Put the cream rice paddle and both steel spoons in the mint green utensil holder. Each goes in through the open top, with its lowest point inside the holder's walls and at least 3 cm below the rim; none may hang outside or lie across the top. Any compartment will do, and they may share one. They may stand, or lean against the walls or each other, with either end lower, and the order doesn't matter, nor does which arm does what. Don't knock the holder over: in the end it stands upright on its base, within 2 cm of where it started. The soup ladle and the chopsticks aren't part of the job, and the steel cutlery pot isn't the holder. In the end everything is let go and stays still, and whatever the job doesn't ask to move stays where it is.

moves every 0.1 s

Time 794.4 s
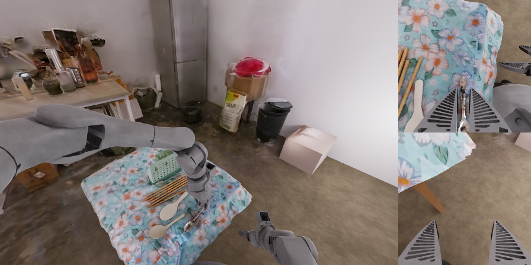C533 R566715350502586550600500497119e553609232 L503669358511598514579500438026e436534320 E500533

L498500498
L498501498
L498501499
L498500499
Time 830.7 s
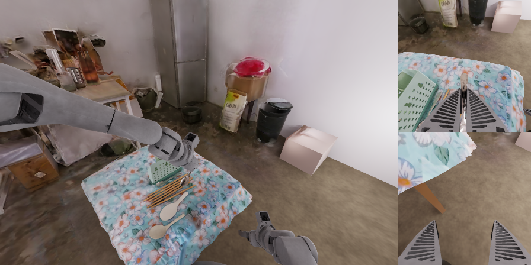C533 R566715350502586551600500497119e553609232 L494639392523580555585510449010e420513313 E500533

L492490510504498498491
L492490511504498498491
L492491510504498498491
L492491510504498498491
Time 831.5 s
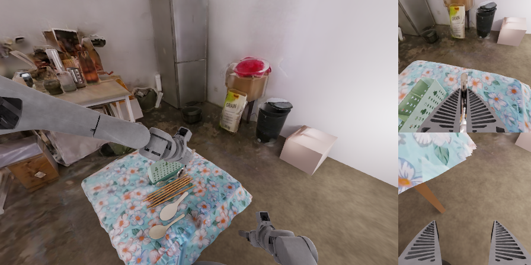C533 R566715350502586551600500497119e553609232 L488632399524572565589511455010e413514310 E500533

L493492509504498498491
L493492509504498498491
L492492509504498498491
L491493509504498498491
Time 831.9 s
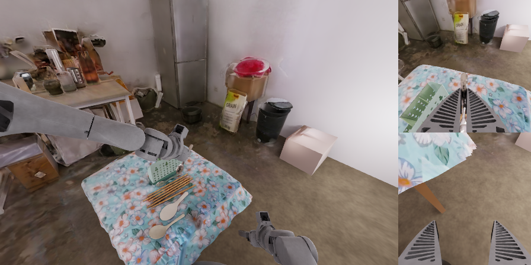C533 R566715350502586551600500497119e553609232 L485628404524567570590511458010e410514309 E500533

L491493509504498498491
L492493509504497498491
L493493508504498498491
L493494508504498498491
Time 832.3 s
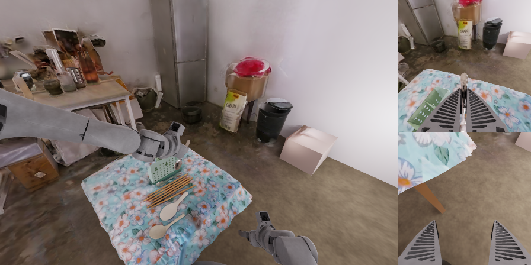C533 R566715350502586551600500497119e553609232 L482624407524562575592512462010e408516307 E500533

L492494508504498498491
L492493509504498498491
L492493509505497498491
L491493509505497498491
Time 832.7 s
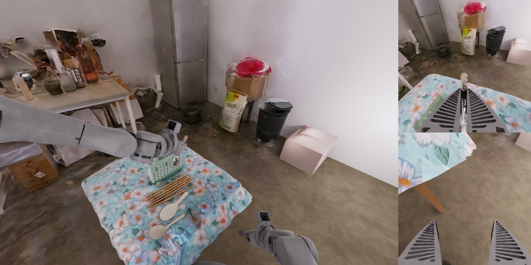C533 R566715350502586551600500497119e553609232 L479620411523556580593512466010e406517306 E500533

L492496507504498498491
L492495508504498498491
L491495510505497498491
L490494511505497498491
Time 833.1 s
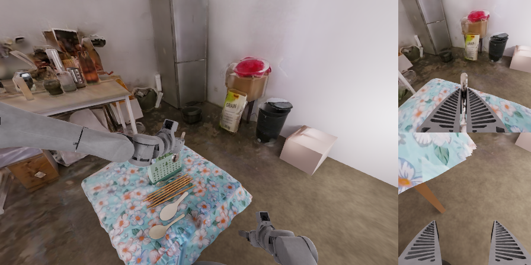C533 R566715350502586551600500497119e553609232 L477618414522551583594511469010e405519306 E500533

L490495510505497497491
L490494510505497497491
L490495509505497498491
L490495510505497498491
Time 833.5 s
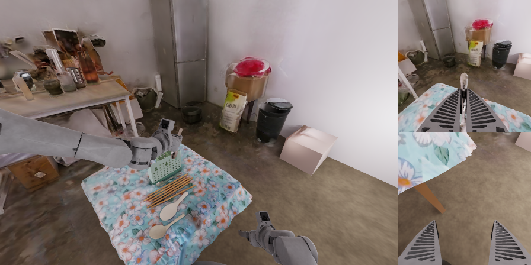C533 R566715350502586551600500497119e553609232 L473615418520544588596510473010e404522305 E500533

L490495511506497497491
L490495512507496497491
L489497511506496497491
L491497510506497497491
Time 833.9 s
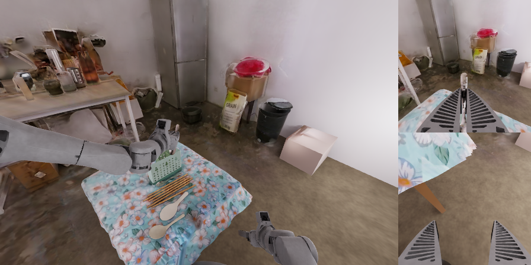C533 R566715350502586551600500497119e553609232 L470612422518535592597508478010e405526306 E500533

L491498511508496496491
L491500511509496496491
L491503510508496496491
L492503509507496496491
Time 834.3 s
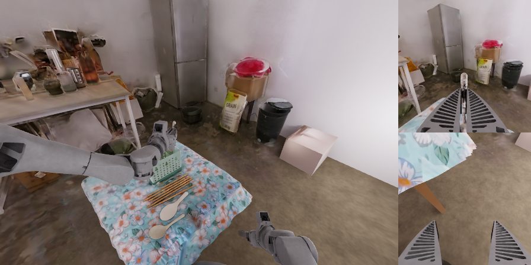C533 R566715350502586551600500497119e553609232 L465610428514521597599505485010e408535308 E500533

L493505509508496496491
L492508509510495495491
L493511507510495495491
L497517502505497497491
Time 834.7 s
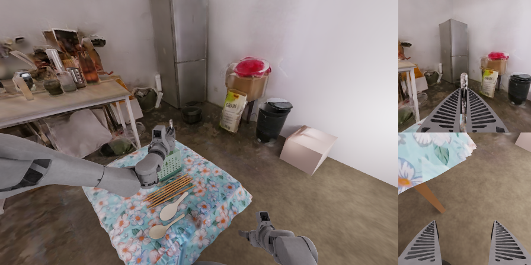C533 R566715350502586551600500497119e553609232 L462611431508508599600500492010e413546310 E500533

L501520499e507522499
L501518499e504518497
L501522498
L502521498
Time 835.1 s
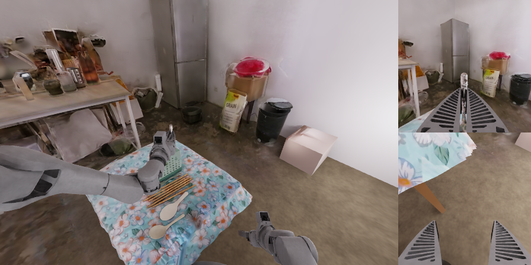C533 R566715350502586551600500497119e553609232 L461617431507508599600500493010e416552309 E500533

L503515499
L502515500
L501515500
L501517499
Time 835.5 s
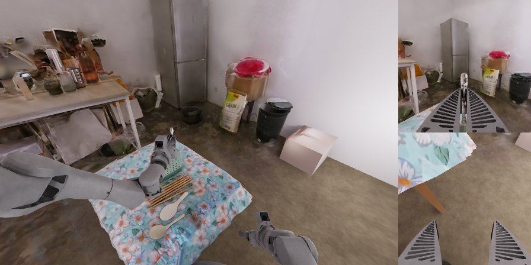C533 R566715350502586551600500497119e553609232 L462623431508507599600500492010e419557309 E500533

L501517499
L501517500
L501515500
L501510499
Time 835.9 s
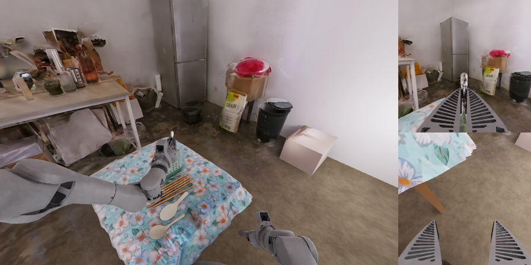C533 R566715350502586551600500497119e553609232 L462627431508507599600500492010e421560309 E500533

L501509499
L500510500
L501511500
L501510500
